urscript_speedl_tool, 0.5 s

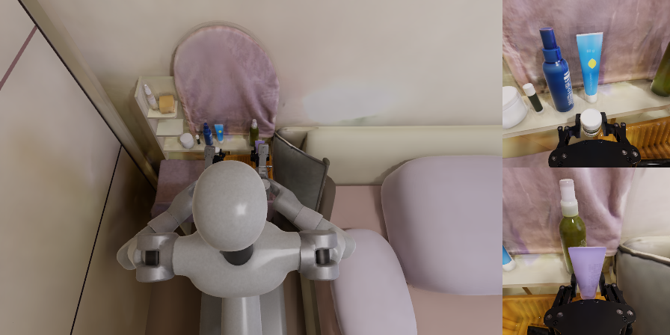R 55 1080 712, -3 26 96, 100 0 3, 34. L -152 1109 720, 11 26 96, 99 0 -11, 31. Camera 1141, 1 87 50, 100 -2 0

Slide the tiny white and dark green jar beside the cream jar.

speedl(in_tool([0.000, 0.000, 0.000, 0.00, 0.00, 0.00]), a=5) # right
rq_move(185) # right
speedl(in_tool([-0.006, -0.138, -0.017, 0.03, -0.01, -0.02]), a=5) # left
rq_move(194) # left
